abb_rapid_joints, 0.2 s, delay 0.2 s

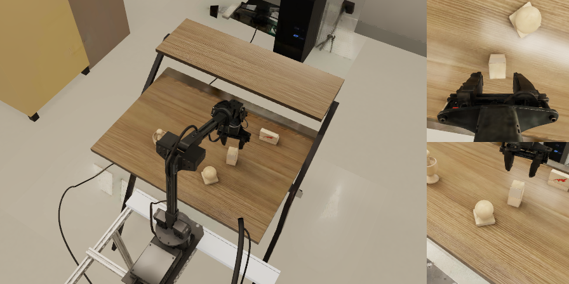R joints -1 9 13 1 68 -16, 316 -11 106, 0 0 -100, -24 97 0, 41. Camera -331 -321 1102, 50 29 -81, 50 -86 0
MoveAbsJ [-0.9,9.0,13.2,1.0,68.3,-15.9], vmax, fine, tool0;
g_MoveTo 41.5;

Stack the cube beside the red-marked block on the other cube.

Stop;
